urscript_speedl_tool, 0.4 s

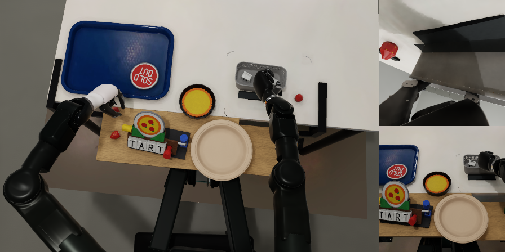R 305 1187 440, 59 60 54, -78 27 56, 42, tips 0 96 183, 1 150 181, -8 100 123, -30 101 120, -51 110 120. L -233 1097 296, 46 83 -32, 17 27 95, 21, tips 12 111 183, 12 148 184, 14 106 127, 37 110 123, 59 116 121. Camera 1233, 0 98 22, 100 0 0

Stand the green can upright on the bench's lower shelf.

speedl(in_tool([-0.014, -0.012, -0.019, 0.00, 0.00, 0.00]), a=5) # right
rq_move(84) # right
set_thumb([0.000, 0.000, 0.000]) # right
set_index([0.000, 0.000, 0.000]) # right
set_middle([0.000, 0.000, 0.000]) # right
set_ring([0.000, 0.000, 0.000]) # right
set_little([0.000, 0.000, 0.000]) # right
speedl(in_tool([0.000, 0.000, 0.000, 0.00, 0.00, 0.00]), a=5) # left
rq_move(168) # left
set_thumb([0.000, 0.000, 0.000]) # left
set_index([0.000, 0.000, 0.000]) # left
set_middle([0.000, 0.000, 0.000]) # left
set_ring([0.000, 0.000, 0.000]) # left
set_little([0.000, 0.000, 0.000]) # left
